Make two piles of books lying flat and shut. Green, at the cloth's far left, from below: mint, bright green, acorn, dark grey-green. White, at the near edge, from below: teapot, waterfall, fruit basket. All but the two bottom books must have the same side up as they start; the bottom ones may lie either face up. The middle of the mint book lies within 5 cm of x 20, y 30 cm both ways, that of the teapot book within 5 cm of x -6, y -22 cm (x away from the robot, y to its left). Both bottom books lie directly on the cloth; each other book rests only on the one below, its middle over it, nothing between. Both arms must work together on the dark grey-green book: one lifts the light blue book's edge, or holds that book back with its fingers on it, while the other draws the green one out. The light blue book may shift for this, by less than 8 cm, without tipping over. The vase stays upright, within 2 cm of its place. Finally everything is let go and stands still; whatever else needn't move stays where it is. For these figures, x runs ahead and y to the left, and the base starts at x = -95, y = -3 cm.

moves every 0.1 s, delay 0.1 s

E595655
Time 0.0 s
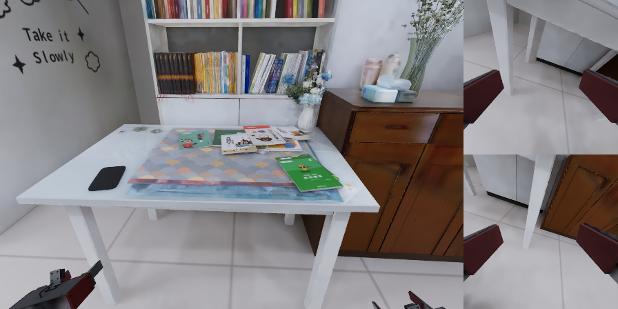C527 R607652335503538593595471509092e626648195 L393648358502536593595470510092e398661221 E502530

L501498501 E594655
L501497501 E551612
L501498500 E511541
E501507
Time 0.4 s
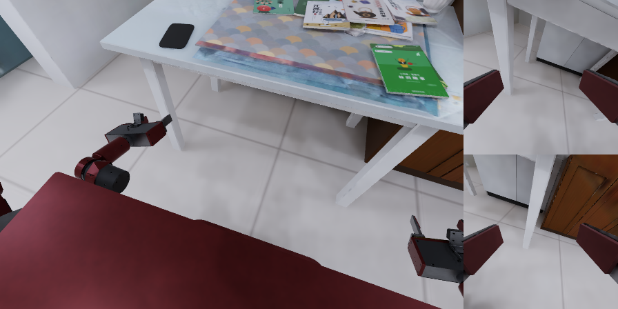C556 R634644295532538587593471478092e608640155 L438641385531536588593470479092e400653253 E519556

hold
hold
R500493500e500493500 L500493500e500493500
R500486500e500486500 L500486500e500486500
R500482500e500482500 L500482500e500482500
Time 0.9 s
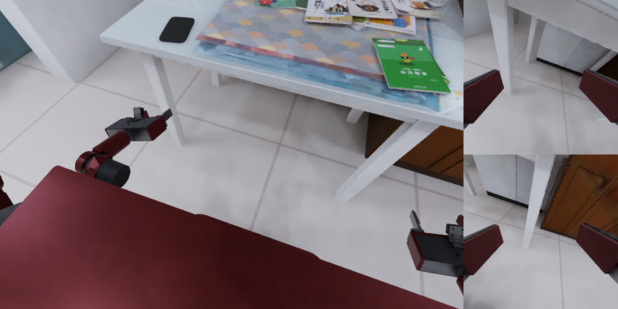C557 R634643294532538587593471478092e608639155 L438639385532536588593470479092e400652253 E519557

R500482500e500482500 L500482500e500482500
R500482500e500482500 L500482500e500482500
R500482500e500482500 L500482500e500482500
R500482500e500482500 L500482500e500482500
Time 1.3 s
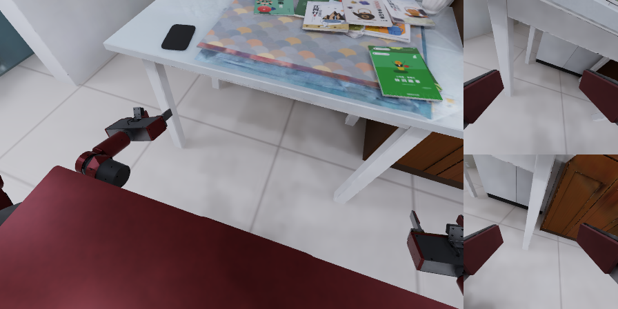C558 R634647295531538587593471479092e609643156 L437643383531536588593470480092e400656251 E519557

R500482500e500482500 L500482500e500482500
R500482500e500482500 L500482500e500482500
R500482500e500482500 L500482500e500482500
R500482500e500482500 L500482500e500482500
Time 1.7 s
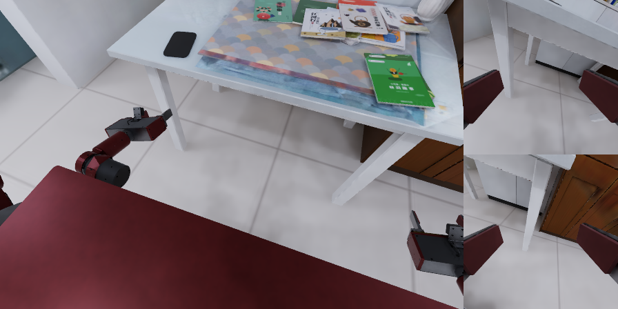C558 R631646292532538587593471479092e606641152 L435642381531536588593470480092e397655249 E519557

R500482500e500482500 L500482500e500482500
R500482500e500482500 L500482500e500482500
R500482500e500482500 L500482500e500482500
R500483500e500482500 L500482500e500483500
